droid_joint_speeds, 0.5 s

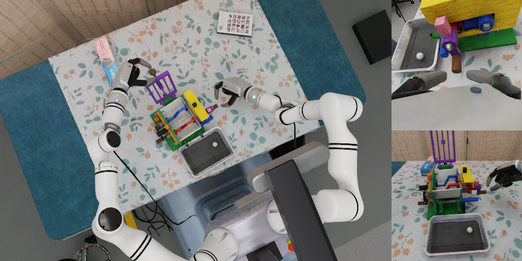R joints 65 -73 -1 -88 -35 28 18, 440 -119 93, -26 74 -62, 96 12 -26, 26, tips -11 73 130, -10 122 136, -17 87 81, -34 86 77, -53 91 74. L joints -70 -72 -36 -49 30 -19 -14, 595 70 299, -19 -88 -44, 96 -7 -27, 37, tips -5 65 135, -4 125 142, 7 85 85, 25 87 81, 44 93 78. Camera 255 77 1385, 10 -5 -99, -44 -90 0

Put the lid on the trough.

[0.00, 0.00, 0.00, 0.00, 0.00, 0.00, 0.00, 0.68, 0.000, 0.000, 0.000, 0.000, 0.000, 0.000, 0.000, 0.000, 0.000, 0.000, 0.000, 0.000, 0.000, 0.000, 0.000, -0.01, -0.01, 0.00, 0.02, 0.00, -0.02, 0.01, 0.97, 0.000, 0.011, -0.002, 0.001, -0.012, -0.004, 0.000, 0.000, 0.000, 0.000, 0.000, 0.000, 0.000, 0.000, 0.000]
